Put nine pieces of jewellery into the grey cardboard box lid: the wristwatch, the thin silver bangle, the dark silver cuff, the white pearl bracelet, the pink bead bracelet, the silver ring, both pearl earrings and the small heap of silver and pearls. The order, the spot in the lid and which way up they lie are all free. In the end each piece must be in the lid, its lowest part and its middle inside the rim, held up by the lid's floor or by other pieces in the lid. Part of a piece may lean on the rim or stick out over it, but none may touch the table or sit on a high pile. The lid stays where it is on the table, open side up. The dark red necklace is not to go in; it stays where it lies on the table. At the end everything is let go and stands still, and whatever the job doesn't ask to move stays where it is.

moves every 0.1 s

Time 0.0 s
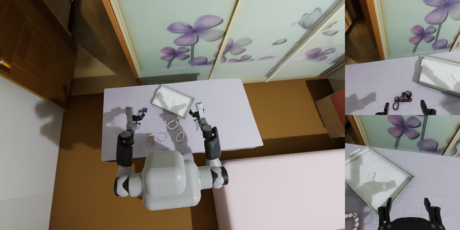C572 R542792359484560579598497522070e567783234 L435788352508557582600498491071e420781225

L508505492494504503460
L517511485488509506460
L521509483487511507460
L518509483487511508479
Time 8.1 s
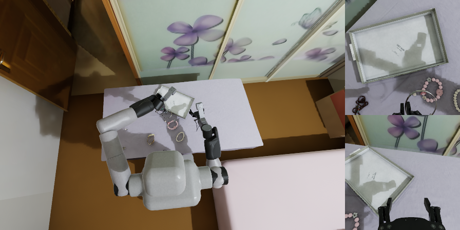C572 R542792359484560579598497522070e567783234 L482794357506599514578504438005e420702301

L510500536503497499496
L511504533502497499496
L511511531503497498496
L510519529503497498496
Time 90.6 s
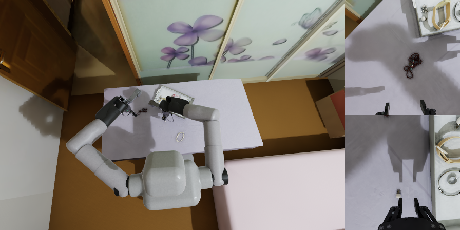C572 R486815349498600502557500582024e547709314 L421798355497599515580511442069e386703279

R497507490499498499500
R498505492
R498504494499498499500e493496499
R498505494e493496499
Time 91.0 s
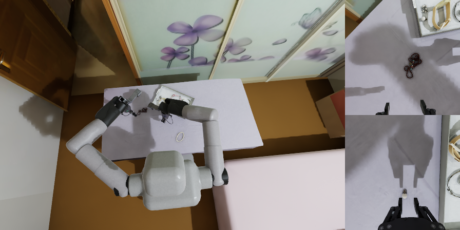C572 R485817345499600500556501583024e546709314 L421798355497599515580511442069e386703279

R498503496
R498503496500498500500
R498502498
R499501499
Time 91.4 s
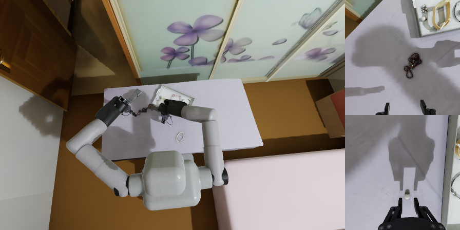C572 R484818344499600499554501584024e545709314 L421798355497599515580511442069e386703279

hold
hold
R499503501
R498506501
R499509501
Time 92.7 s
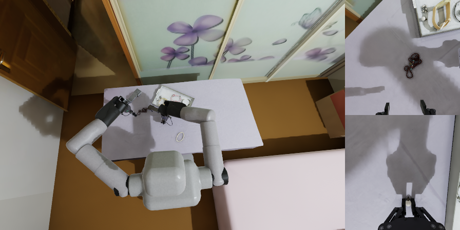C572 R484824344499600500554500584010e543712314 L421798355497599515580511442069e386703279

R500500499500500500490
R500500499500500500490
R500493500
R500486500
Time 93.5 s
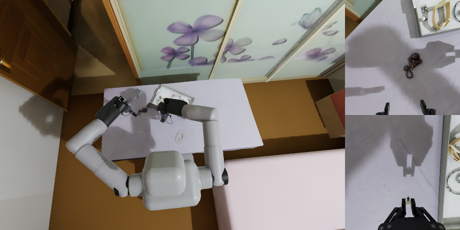C572 R484813344499600500554501584010e546705313 L421798355497599515580511442070e386703279

hold
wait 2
R510494511500503500490
R519490522501506500490
R520489527502506500490
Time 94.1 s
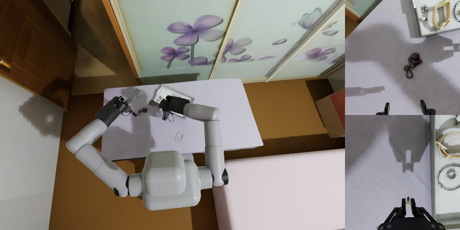C572 R488810348499600500558500582010e548704313 L421798355497599515580511442070e386703279

R521493526501506500490
R523497528501507500490
R524499528501507500490
R523502525501506500490e503501500
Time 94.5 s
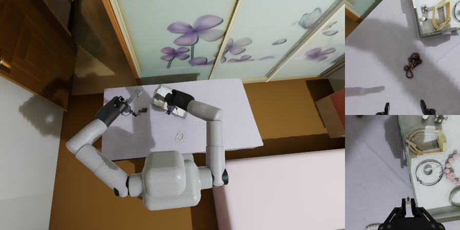C572 R496809359499600501564500577010e551705313 L421798355497599515580511442070e386703279

R524504527501507500490e502503500
R524503527501506500490
R522508525501506500490
R524513526501507500490
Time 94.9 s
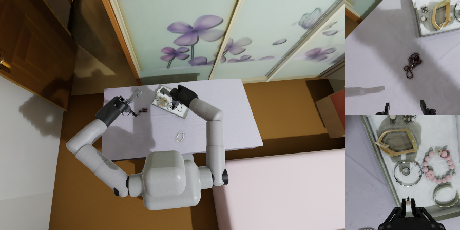C572 R505811369499600502570499571010e551707314 L421798355497599515580511442070e386703279

R520514522501506500490
R515517517501505500490
R511522514500505500490
R508522508500503500490
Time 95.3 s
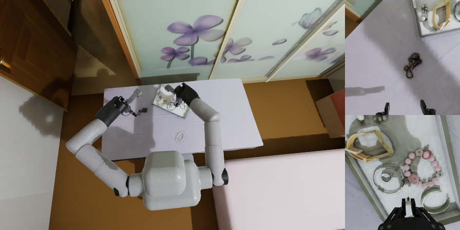C572 R511818376499600503575499566010e549714314 L421798355497599515580511442070e386703279

R504520503e498520499
R501511500500500500514e500513499
R499505498499501501513
R500501501500501500510
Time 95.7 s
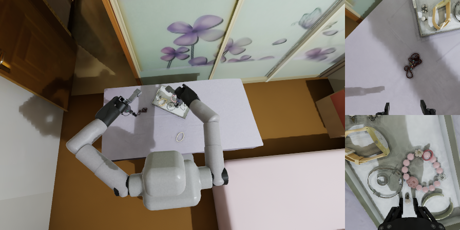C572 R512822377499600503576499566021e549718314 L421798355497599515580511442070e386703279

hold
hold
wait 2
R500492500
R500484500
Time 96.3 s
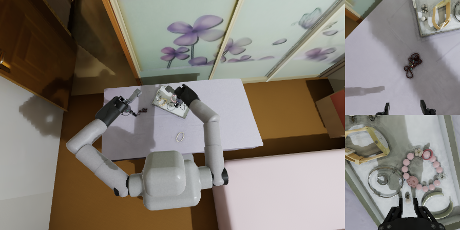C572 R512820376499600503576499565022e549717314 L421798355497599515580511442070e386703279

R500470502
R501462502
R501474503
R501490503
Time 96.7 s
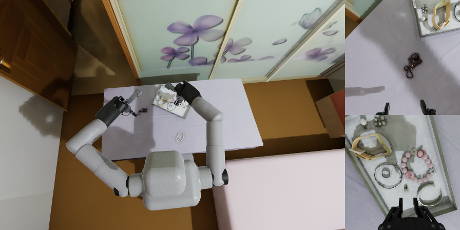C572 R512810377499600504576499565022e552711314 L421798355497599515580511442070e386703279

hold
hold
R500499490500492500500
R500500481500484500500
R501500477499482500500
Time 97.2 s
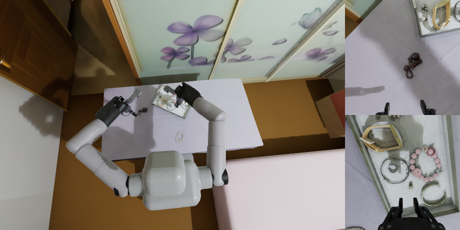C572 R511810373498600503568499573022e555708314 L421798355497599515580511442070e386703279

R502499477499482499500
R501499477500482499500
R500500476500482500500
R501500476500482500500
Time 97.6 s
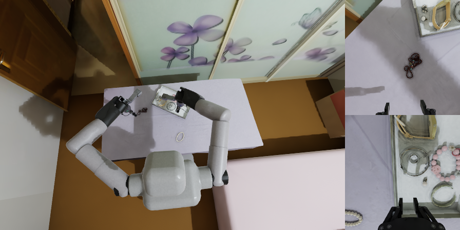C572 R511811362498600502543499590022e560702312 L421798355497599515580511442070e386703279

R502500476500482499500e516496497
R501500477499482499500e516499497
R497502475498483501500
R499503475499482500500
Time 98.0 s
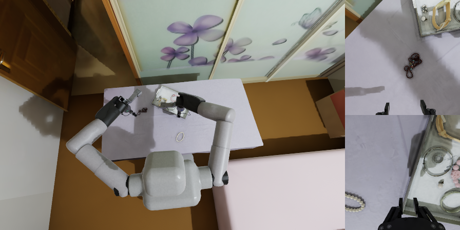C572 R511811354498600501521499598022e564700311 L421798355497599515580511442070e386703279

R501501476500482500500
R501501476500482500500e514500497
R501501476500482499500e515504497
R498503474498483500500
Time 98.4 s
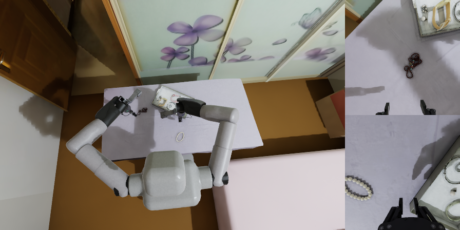C572 R511812344499600501491499600022e568698310 L421798355497599515580511442070e386703279

R498503474498482500500
R501503476500482500500
R501503476500482500500e511503497
R501503476499482499500e512507498
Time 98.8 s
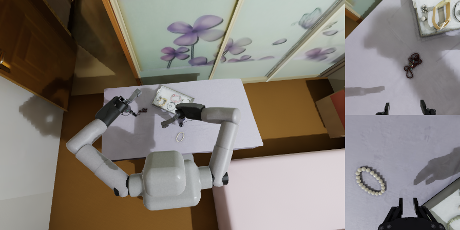C572 R512813334500600501465499594022e570697309 L421798355497599515580511442070e386703279

R498504474498483500500
R498505474499482500500
R501505478499484500500
R500503485500489500500e507507499
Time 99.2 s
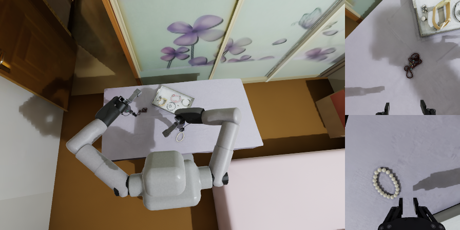C572 R511815326500600500444500583022e572698309 L421798355497599515580511442070e386703279

R501504490500494499500e508512500
R499507488
R500507489499498500500
R500505491
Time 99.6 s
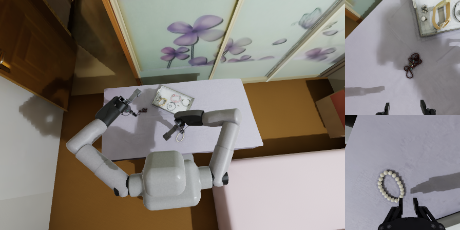C572 R511817322500600500440500580022e573701309 L421798355497599515580511442070e386703279

R500505492500498500500e506510499
R501505493500498500500e507512499
R499505491499498501500
R500504493
